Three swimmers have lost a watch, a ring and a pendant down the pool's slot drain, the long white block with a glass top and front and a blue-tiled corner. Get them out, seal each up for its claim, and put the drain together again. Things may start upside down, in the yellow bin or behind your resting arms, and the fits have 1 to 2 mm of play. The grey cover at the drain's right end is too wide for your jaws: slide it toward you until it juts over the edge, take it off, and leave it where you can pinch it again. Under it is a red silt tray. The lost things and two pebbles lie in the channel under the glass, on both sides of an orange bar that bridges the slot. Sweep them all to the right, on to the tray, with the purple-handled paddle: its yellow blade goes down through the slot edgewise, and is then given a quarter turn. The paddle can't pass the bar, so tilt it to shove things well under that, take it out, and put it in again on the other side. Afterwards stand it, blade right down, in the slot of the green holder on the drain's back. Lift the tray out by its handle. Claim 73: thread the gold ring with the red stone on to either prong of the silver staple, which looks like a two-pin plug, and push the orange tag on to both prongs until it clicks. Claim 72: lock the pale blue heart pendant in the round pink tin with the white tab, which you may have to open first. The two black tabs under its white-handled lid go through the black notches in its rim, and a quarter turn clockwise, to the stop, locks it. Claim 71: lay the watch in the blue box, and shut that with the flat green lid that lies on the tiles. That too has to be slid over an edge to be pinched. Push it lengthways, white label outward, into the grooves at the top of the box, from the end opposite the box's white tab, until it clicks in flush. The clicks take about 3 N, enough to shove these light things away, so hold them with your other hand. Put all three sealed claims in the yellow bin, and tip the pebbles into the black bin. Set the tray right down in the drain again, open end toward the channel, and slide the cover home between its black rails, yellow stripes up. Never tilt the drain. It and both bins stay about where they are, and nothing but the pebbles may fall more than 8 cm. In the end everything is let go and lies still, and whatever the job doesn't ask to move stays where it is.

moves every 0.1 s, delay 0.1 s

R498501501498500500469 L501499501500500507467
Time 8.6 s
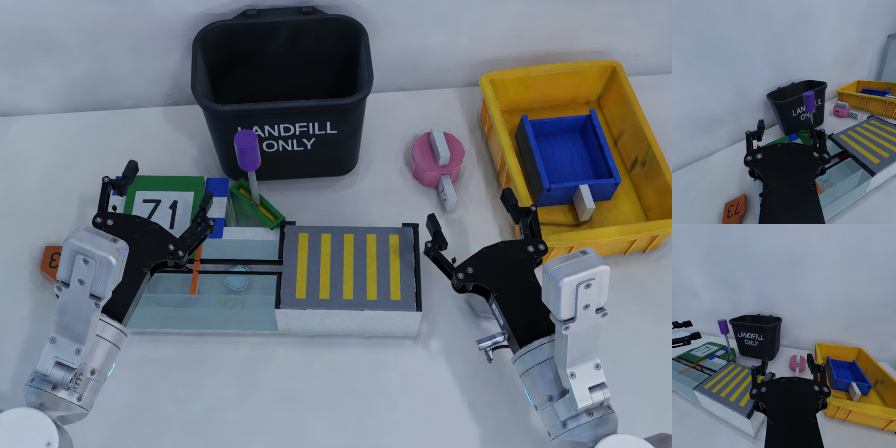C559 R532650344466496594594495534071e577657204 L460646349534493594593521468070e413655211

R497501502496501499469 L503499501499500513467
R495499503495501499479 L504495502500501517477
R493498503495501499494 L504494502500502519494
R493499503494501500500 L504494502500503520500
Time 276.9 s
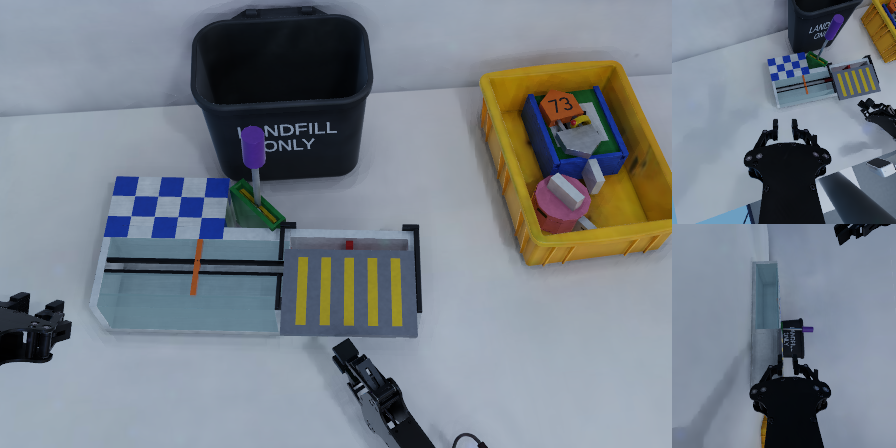C559 R502666318444500583500400500018e603621244 L440638312513577563598501479023e372587217

R500497518
R500498516
R500497516
R500497516
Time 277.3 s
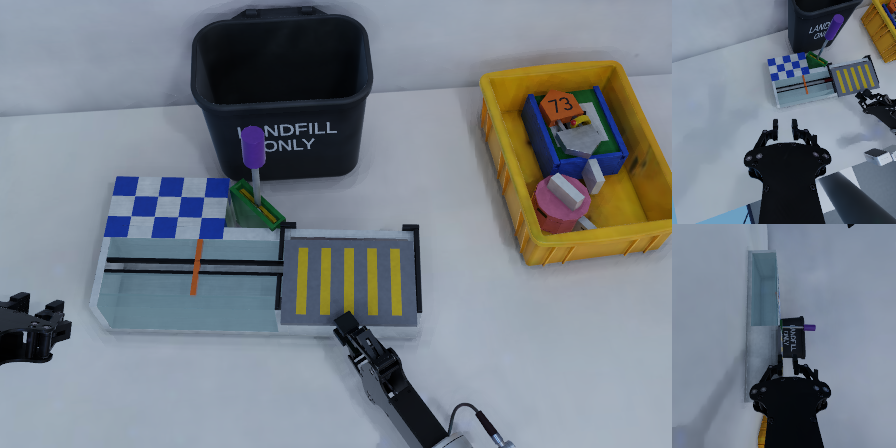C559 R502666323444500583500400500018e602621246 L440638312513577563598501479023e372587217

R500497516
R500498511
R501497506
R502496495
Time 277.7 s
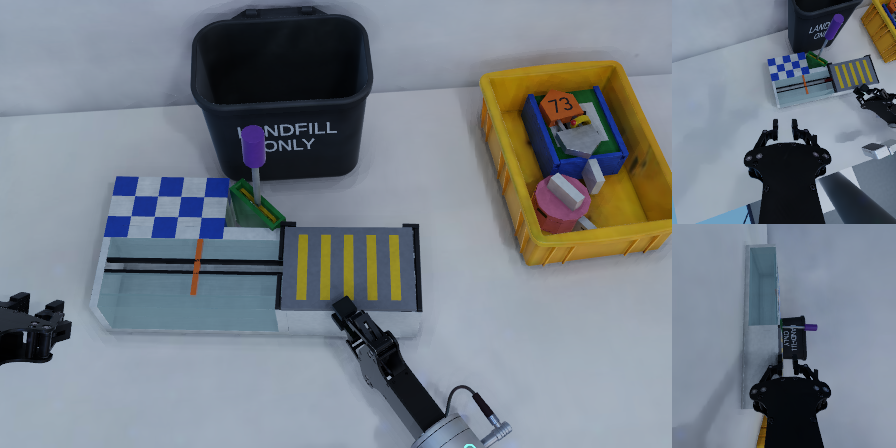C559 R501666325443500582500400500018e601621247 L440638312513577563598501479023e372587217

R502494485
R501489473
R500485469e514497486
R500479470e515495486
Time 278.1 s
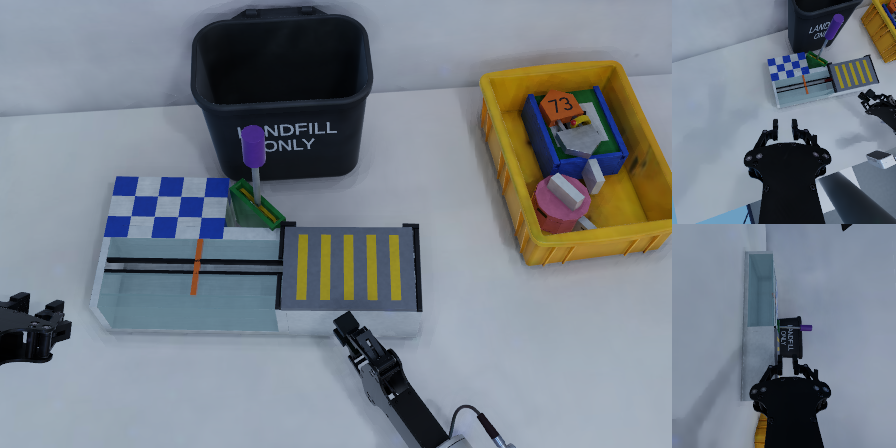C559 R502661316444499583500400499018e605620244 L440638312513577563598501479023e372587217

R501476473
R501484484
R500494494
hold
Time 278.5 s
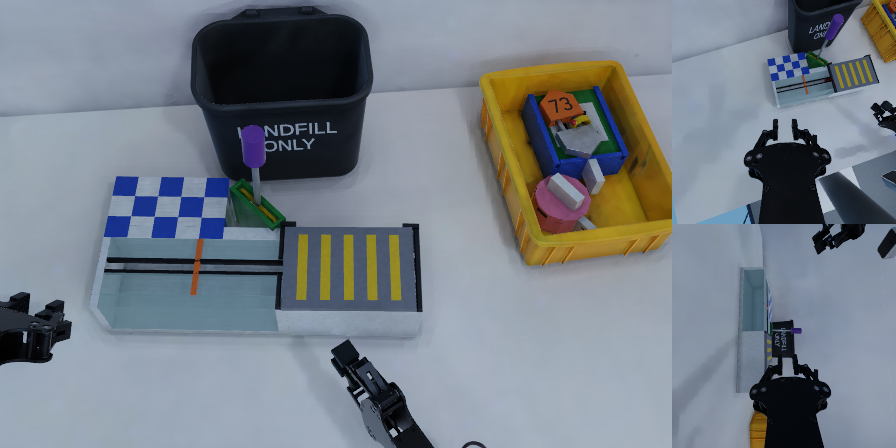C559 R502656310444500583500400500018e607618241 L440638312513577563598501479023e372587217

hold
hold
hold
hold
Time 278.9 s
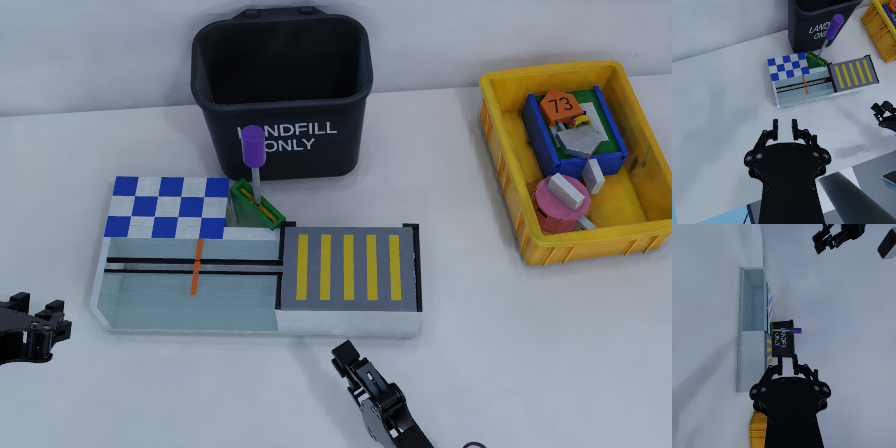C559 R502656310444500583500400500018e607618241 L440638312513577563598501479023e372587217

hold
hold
hold
hold
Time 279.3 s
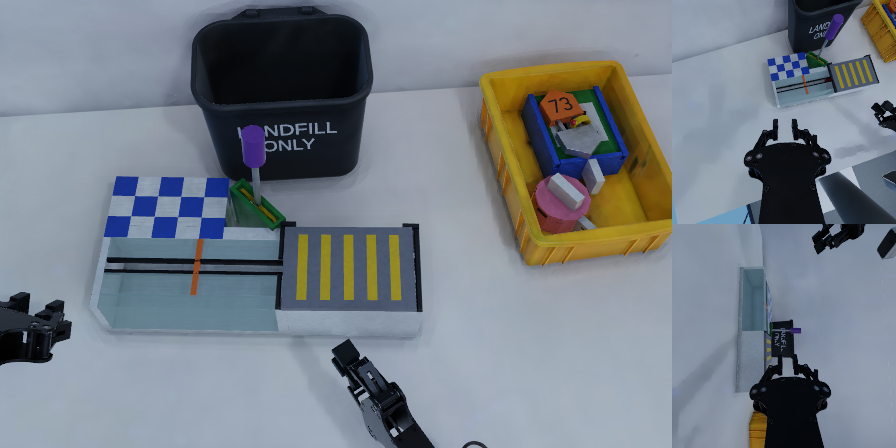C559 R502656310444500583500400499018e607618241 L440638312513577563598501479023e372587217

hold
hold
hold
hold
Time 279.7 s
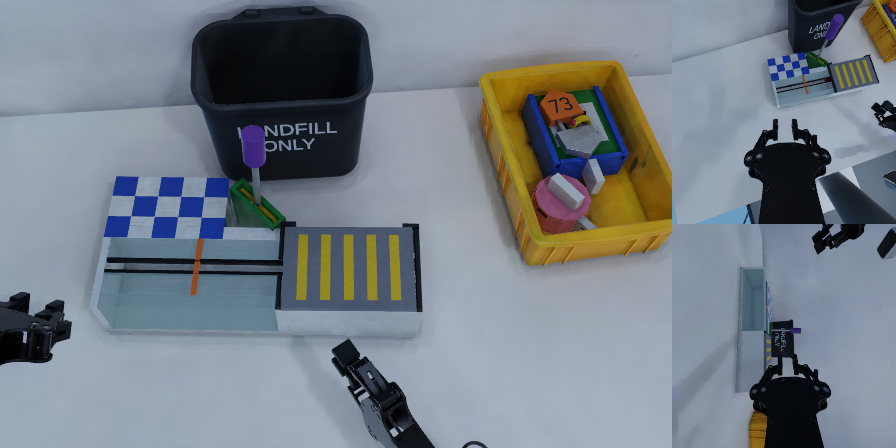C559 R502656310444500583500400499018e607618241 L440638312513577563598501479023e372587217

done
